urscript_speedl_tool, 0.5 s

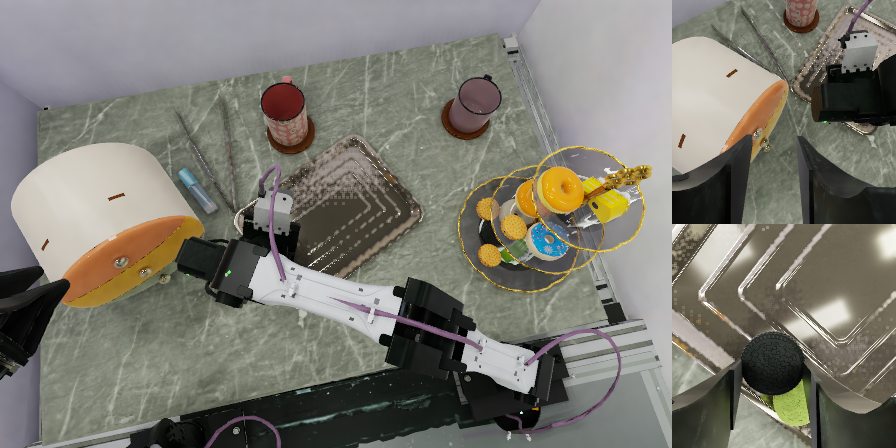R -116 712 146, 13 78 61, 98 1 -21, 44. L -306 386 42, 32 42 85, 93 0 -36, 34. Camera 761, 0 97 26, 100 0 0

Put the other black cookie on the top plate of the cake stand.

speedl(in_tool([0.073, 0.117, -0.046, -0.15, -0.17, -0.14]), a=5) # right
rq_move(146) # right
speedl(in_tool([0.000, 0.000, 0.000, 0.00, 0.00, 0.00]), a=5) # left
rq_move(153) # left
